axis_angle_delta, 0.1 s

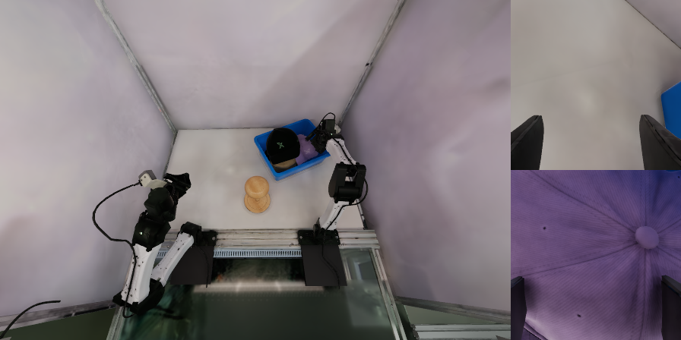R 491 -324 151, 66 -6 -75, -56 -71 -43, 70. L 182 308 324, 96 18 -22, 28 -77 58, 53. Camera -171 -6 976, 51 1 -86, -1 -100 -2

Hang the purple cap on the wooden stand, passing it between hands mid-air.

right position: -0.1 -0.1 -0.7; rotation: -0.55 0.80 -0.24 1.5; gripper: 7.0
left position: 0.0 0.0 0.0; rotation: 0.98 0.19 -0.08 0.1; gripper: 5.2
